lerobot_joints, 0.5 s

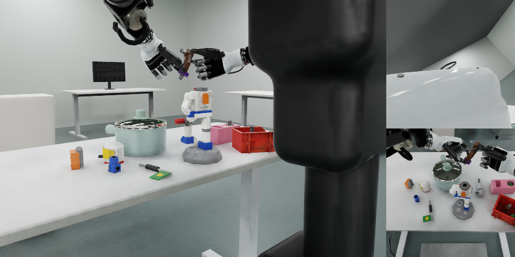R joints 43 -33 47 99 -12 -23 -17, 496 -78 316, 47 70 54, 83 -13 -55, 25, tips -67 134 179, -67 174 195, -65 125 142, -84 131 131, -103 137 119. L joints -91 19 -1 -54 35 -25 4, 485 -43 262, -39 -82 -42, 92 -39 -9, 26, tips 38 113 195, 42 173 210, 45 124 155, 66 127 146, 87 134 139. Camera -271 556 254, 75 -64 -18, -65 -76 0
{"right_j1.pos": 43.2, "right_j2.pos": -33.0, "right_j3.pos": 47.0, "right_j4.pos": 99.0, "right_j5.pos": -11.7, "right_j6.pos": -23.3, "right_j7.pos": -17.2, "right_grip.pos": 28, "right_thumb_x.pos": -67.0, "right_thumb_y.pos": 133.6, "right_thumb_z.pos": 179.0, "right_index_x.pos": -67.2, "right_index_y.pos": 174.2, "right_index_z.pos": 195.1, "right_middle_x.pos": -65.3, "right_middle_y.pos": 125.0, "right_middle_z.pos": 142.5, "right_ring_x.pos": -83.8, "right_ring_y.pos": 131.0, "right_ring_z.pos": 130.5, "right_little_x.pos": -102.5, "right_little_y.pos": 137.3, "right_little_z.pos": 119.5, "left_j1.pos": -90.5, "left_j2.pos": 18.5, "left_j3.pos": -1.4, "left_j4.pos": -54.2, "left_j5.pos": 34.6, "left_j6.pos": -24.5, "left_j7.pos": 3.9, "left_grip.pos": 28, "left_thumb_x.pos": 38.1, "left_thumb_y.pos": 112.7, "left_thumb_z.pos": 195.0, "left_index_x.pos": 41.5, "left_index_y.pos": 173.0, "left_index_z.pos": 209.5, "left_middle_x.pos": 45.5, "left_middle_y.pos": 124.3, "left_middle_z.pos": 154.6, "left_ring_x.pos": 66.3, "left_ring_y.pos": 127.3, "left_ring_z.pos": 145.7, "left_little_x.pos": 86.9, "left_little_y.pos": 134.1, "left_little_z.pos": 139.3}

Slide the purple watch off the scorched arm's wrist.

{"right_j1.pos": 43.2, "right_j2.pos": -33.0, "right_j3.pos": 47.0, "right_j4.pos": 99.1, "right_j5.pos": -11.7, "right_j6.pos": -23.3, "right_j7.pos": -17.1, "right_grip.pos": 0, "right_thumb_x.pos": -67.0, "right_thumb_y.pos": 133.5, "right_thumb_z.pos": 179.1, "right_index_x.pos": -67.2, "right_index_y.pos": 174.2, "right_index_z.pos": 195.1, "right_middle_x.pos": -65.3, "right_middle_y.pos": 125.0, "right_middle_z.pos": 142.5, "right_ring_x.pos": -83.8, "right_ring_y.pos": 131.0, "right_ring_z.pos": 130.5, "right_little_x.pos": -102.5, "right_little_y.pos": 137.3, "right_little_z.pos": 119.5, "left_j1.pos": -88.0, "left_j2.pos": 18.5, "left_j3.pos": -0.2, "left_j4.pos": -52.8, "left_j5.pos": 36.9, "left_j6.pos": -24.0, "left_j7.pos": 0.7, "left_grip.pos": 0, "left_thumb_x.pos": 38.1, "left_thumb_y.pos": 112.7, "left_thumb_z.pos": 195.0, "left_index_x.pos": 41.5, "left_index_y.pos": 173.0, "left_index_z.pos": 209.5, "left_middle_x.pos": 45.5, "left_middle_y.pos": 124.3, "left_middle_z.pos": 154.6, "left_ring_x.pos": 66.3, "left_ring_y.pos": 127.3, "left_ring_z.pos": 145.7, "left_little_x.pos": 86.9, "left_little_y.pos": 134.1, "left_little_z.pos": 139.3}
